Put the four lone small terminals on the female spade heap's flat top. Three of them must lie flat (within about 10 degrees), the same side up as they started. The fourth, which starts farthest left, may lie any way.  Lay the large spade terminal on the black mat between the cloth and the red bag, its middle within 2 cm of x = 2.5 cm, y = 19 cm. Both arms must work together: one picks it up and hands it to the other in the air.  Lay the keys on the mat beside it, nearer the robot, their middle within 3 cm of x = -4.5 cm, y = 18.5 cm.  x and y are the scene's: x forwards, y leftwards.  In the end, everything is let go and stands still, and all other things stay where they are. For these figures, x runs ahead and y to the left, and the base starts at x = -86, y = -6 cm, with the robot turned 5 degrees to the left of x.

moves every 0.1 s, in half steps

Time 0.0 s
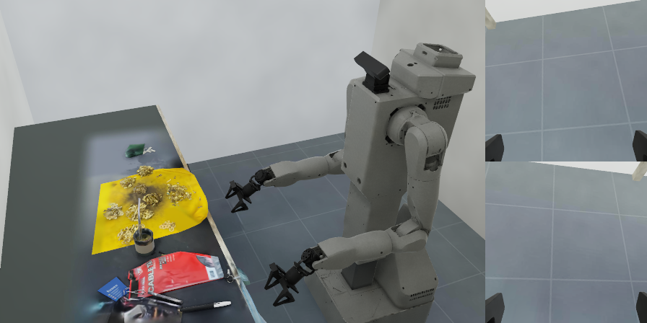C534 R484851673424563484467484593089e629818714 L528850536428562469471513595090e668818592 E500536

R508466513492500506500 L509478509508486496500 B500500501
R512430534486500510500 L517452518515472492500
R520412542481500513500 L515436537521468494500
R522418541482500511500 L509436547523470495500
R523418537482500511500 L514440540522468492500
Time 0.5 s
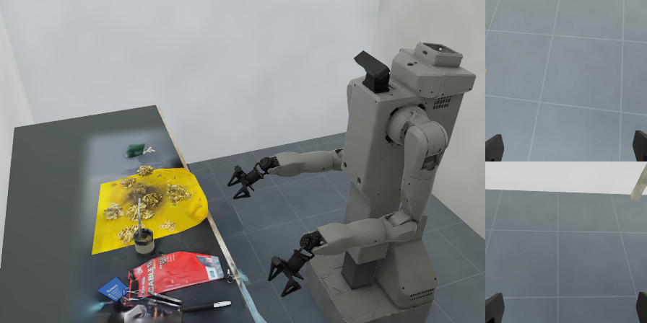C534 R487834679419553476468494595089e636816718 L533841541442572461449505586090e663817605 E500536

R516446522490500505500 L504452520512478496500
R516440522489500507500e520494517 L506444515513482494500e529500343
R515422530490498505500e511506529 L517420506508488488500e531508300
R521414530492494504500 L526388511507490485500e527482325
R521420545500494500500 L523354531506500496500e528454360
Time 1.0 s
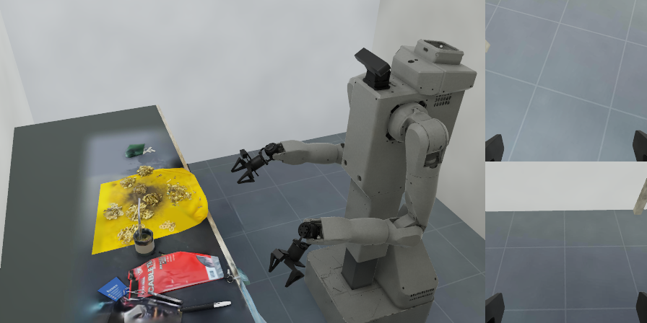C534 R491816686417547471467500594089e641811723 L535831544448576461439499579090e665814594 E500536

R515448526 L516378535504504495500e519436405
R505476510 L513420519501502490500e510432446
R509452516501496498500 L508420509498506499500
R510460514499496496500 L503440503501502498500
R506476508 L501460503502500494500
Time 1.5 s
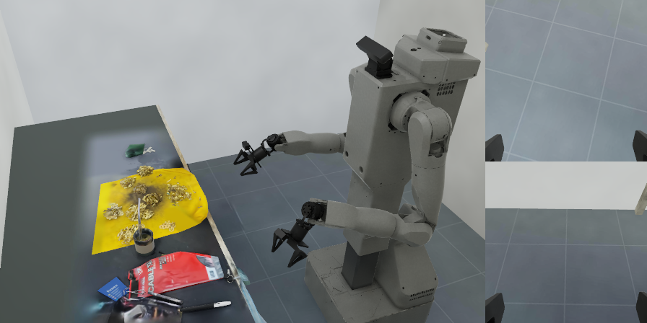C534 R494808689418548469464500593089e644799728 L537813549449578464441499581090e668801583 E500536

R508450522501496498500 L503440509500502500500
R508458520e504428531 L503442511501502498500
R504470514e504430525 L499456510502502494500
R507450523503496499500 L502440513501504498500
R508460522 L503440511502502494500
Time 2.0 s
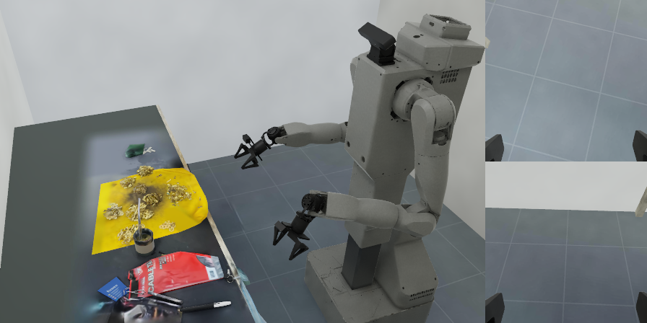C534 R496801693420550467461500592089e645785733 L538804552450580466443499582090e669789583 E500536

R515442526501496496500 L503414516501504504500
R508450520 L503440509500502500500
R503470516 L503462505501500492500
R511452518503496497500 L504440514501504498500
R511460516502496494500 L503442511501502498500
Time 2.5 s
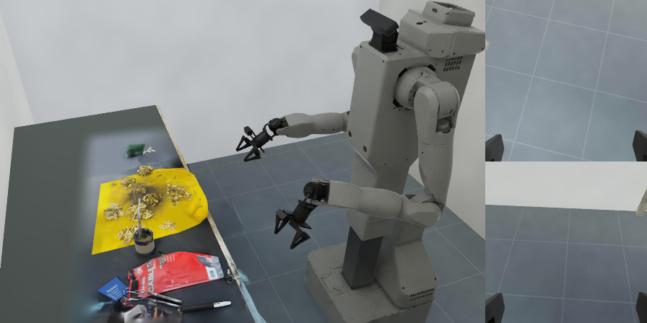C534 R498793696422552465459500591089e647771736 L539792555449580468445498583090e671777583 E500536

R504474512 L500456506500500494500
R506450521501496498500 L503440509501502498500
R508458520 L500442513501502498500
R503468511 L497454508500500494500
R508450520501498498500 L502440513503504499500
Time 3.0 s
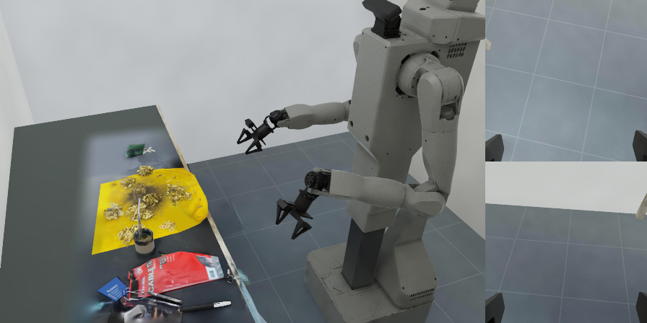C534 R499786699423552464457499590089e648757740 L540784557451582469445499584090e672764583 E500536

R508458520 L502440513502502494500
R515440524501494496500 L502414520501506504500
R508448520 L504440508501502498500
R501470517 L503460505501500490500
R508452520503498499500 L503438511501502498500
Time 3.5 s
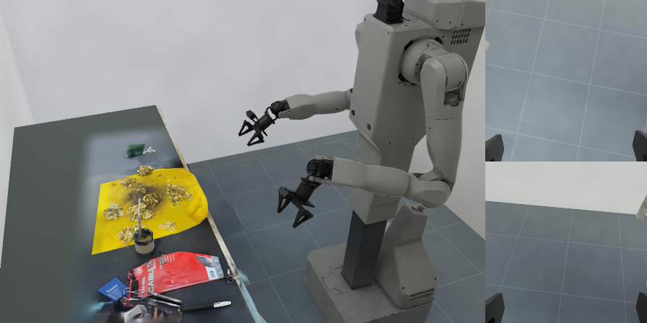C534 R501777703424553462455499589089e649745743 L541773560451582471447498585090e673753583 E500536

R509460516 L502442513501502498500
R506470508 L500456506501500492500
R508448522501496498500 L504456518502508494500
R508456522 L503458518501506492500
R511434525503494499500 L507438523499512497500
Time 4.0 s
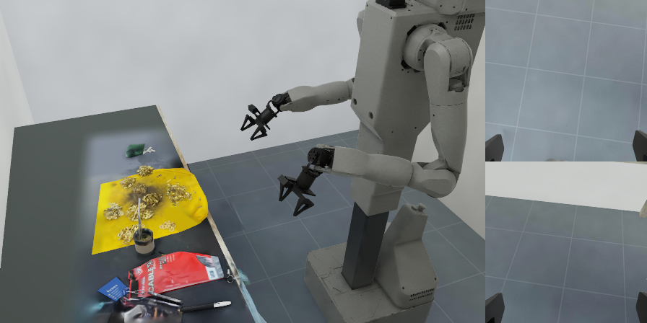C534 R504769705427555460452499588089e651730746 L542764566452584475452498588090e674739580 E500536

R506448519 L506454508498506493500
R513446523501496496500 L505466510500516494500
R514430528501496496500 L504478512500524494500
R514440528501494496500 L503482509497526495500
R515440530503494497500 L505484497495528496500e499450382
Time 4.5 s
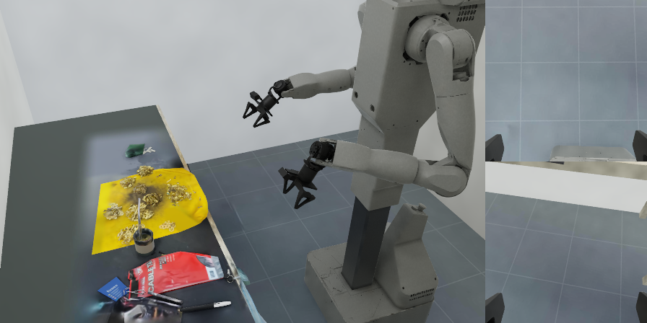C534 R507757711429557458449499586089e653720751 L545761572454587484465499594090e676729568 E500536

R521440530504492493500 L504488506496530499500
R523452525504492493500 L503490505496526499500e493448401
R521460524508492490500 L504494506499524497500e488448410
R521466524510494484500 L503492505498524499500
R518468521510492484500 L499490502496520501500
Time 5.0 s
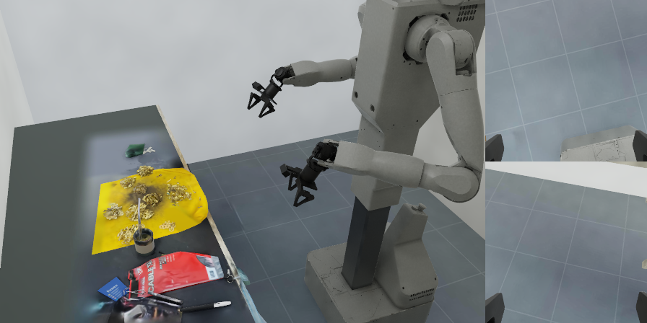C534 R513748717439567458444500583089e653713762 L547761576454589496490499599090e675718544 E500536

R508476515507494492500e488466542 L499492497496512501500e480456441
R508480513506496494500e489466539 L500494506501512498500e475452437
R512482515507498492500 L496490501498512499500
R509484516506498494500 L487482483495510503500
R506486513504498495500 L494490500497510501500e477458454
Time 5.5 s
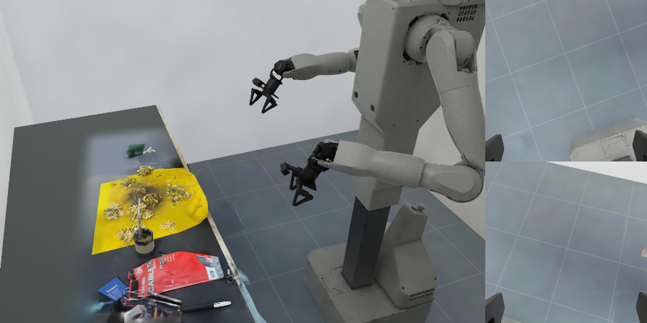C534 R516744720444573460441500581089e651708770 L548761578455589500500500600090e671711534 E500536

R506486515504498493500e489466534 L500496506500510500500e475452449
R508484509504496493500e487460538 L497490497498510499500
R506482513506496496500 L484480480494506504500
R500486513 L489486496497506503500e475462466
R500492506 L496492501e480466472
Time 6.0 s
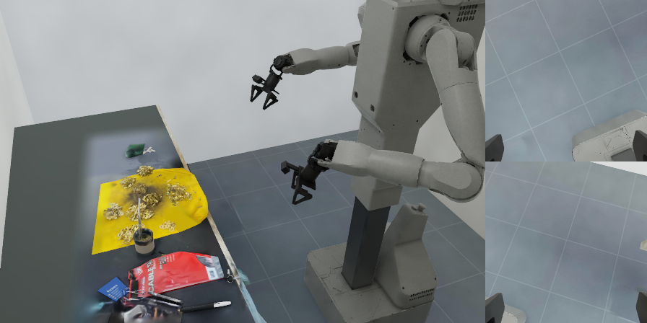C534 R517741723448576461439499579089e649703776 L548762580456590503508500600090e667705526 E500536

R499494504e494482511 L493490496
R499496502e494484511 L482480479496496505500
R499496504 L491490495
R496494505 L494494498
R497494503 L496494499
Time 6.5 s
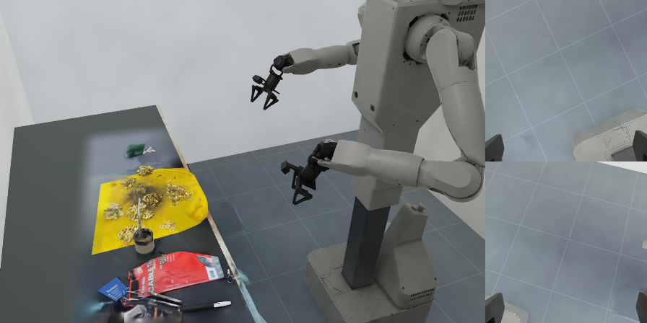C534 R518742723448576460439501580089e649702777 L549761580456590503508500600090e666703524 E500536

R497496501 L498494499
R497496501
R500496500
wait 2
B505502501
B509504502
B514506502
B517508503
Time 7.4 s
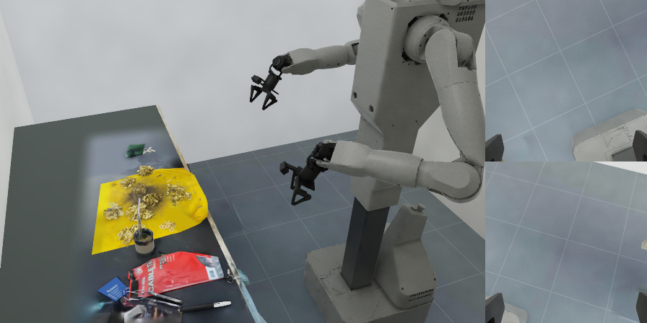C534 R516742722448576461440500580089e647701776 L547761579456590503508500600090e664703523 E500536

B518508503
B518508503
B518508503
B517508503
B517508503
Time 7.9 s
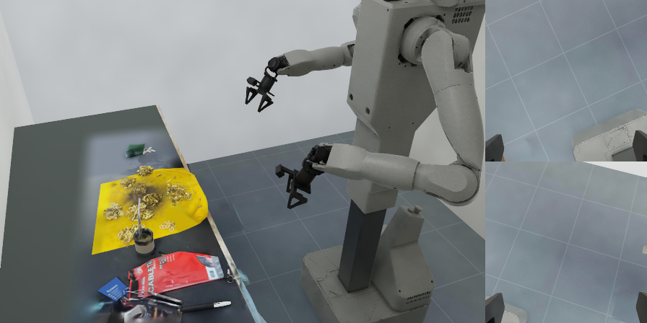C534 R511742716449576460439500579089e642701772 L543761574456590503507500600090e661703519 E500536

B517508503
B518508503
B518509503
B518509503
B518509503
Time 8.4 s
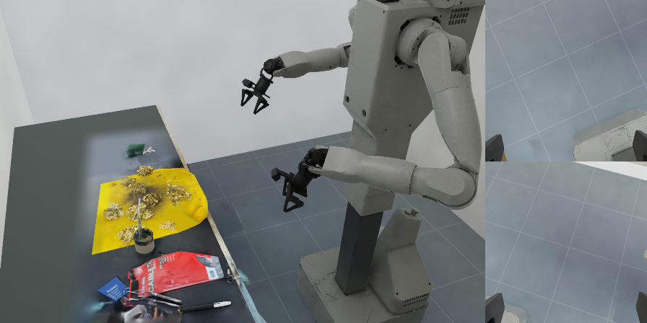C534 R506742711449576460438500579089e636701768 L539761569456590502506500600090e657703515 E500536

B518508503
B518508503
B518508503
B518508503
B518508503
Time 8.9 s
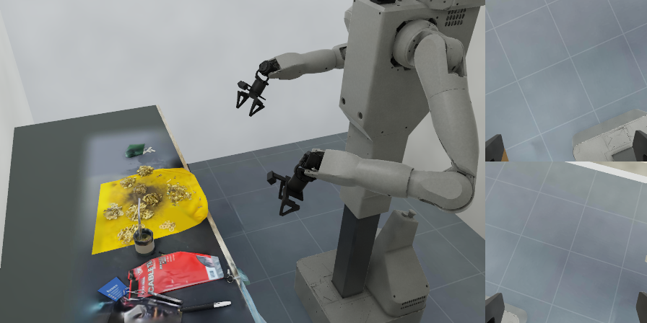C534 R501742706449576459438500578089e631701764 L535761564456590502505500600090e654703511 E500536

B517508503
B517509503
B517509503
B518509503
B518508503
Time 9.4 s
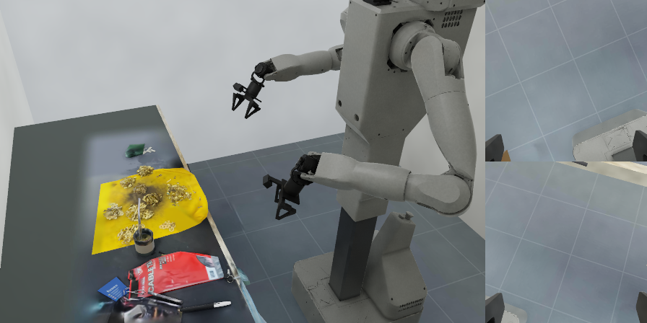C534 R496742701450576459437500578089e626701760 L532761559456590502505500600090e651703507 E500536

B518508503
B518508503
B518508503
B518508504
B518508504
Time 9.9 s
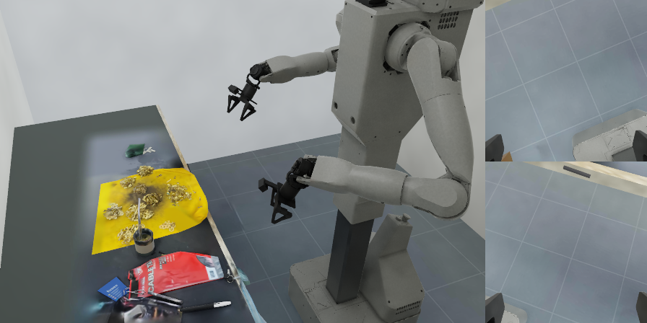C534 R491742695450576459436500577089e620701755 L528761554456590501504500600090e647703503 E500536

B518508503
B518508503
B517509503
B517509503
B517509503
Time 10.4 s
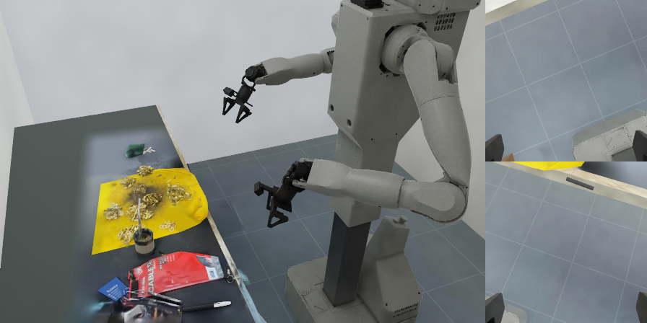C534 R486742690450576458436500577089e615701751 L524761549456590501503500600090e644703499 E500536

B518508503
B518508503
B518508503
B518508503
B518508503
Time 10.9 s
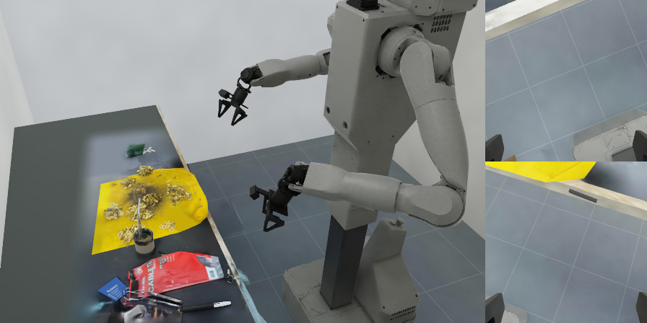C534 R481742685451576458435500576089e609701747 L520761544456590501502500600090e641703495 E500536

B518508503
B518508503
B518508503
B518508503
B518509503
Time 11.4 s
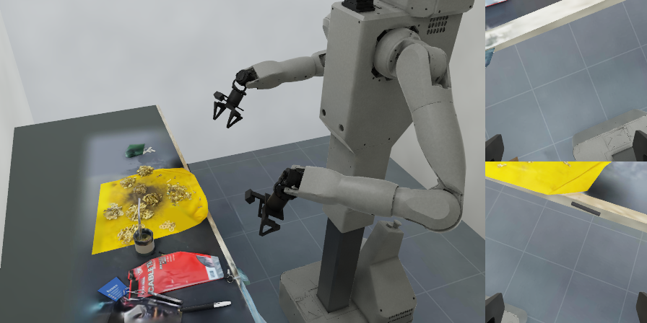C534 R476742679451576457435500576089e604701742 L516761538456590500501500600090e637703490 E500536

B518509503
B518509503
B517508503
B517508503
B517508503
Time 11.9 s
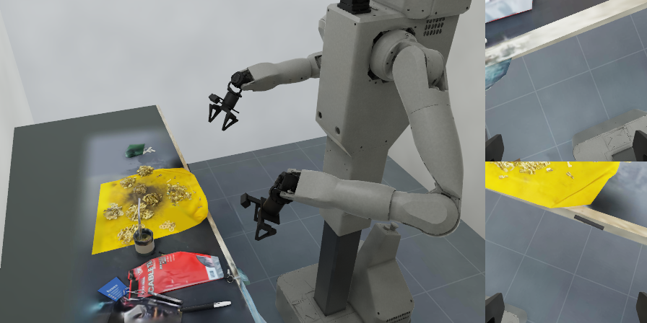C534 R471742674451576457434500575089e599701738 L513761533456590500501500600090e634703486 E500536

B518508503
B518508503
B518508503
B518508503
B518508503
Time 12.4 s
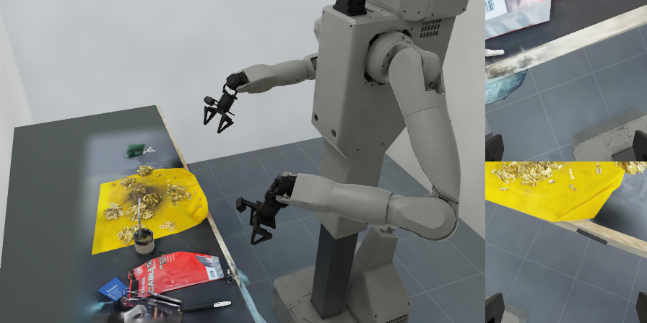C534 R467742668452576457433500575089e593701733 L509761528456590500500500600090e631703482 E500536

B518508503
B518509503
B518509503
B518509503
B518508503
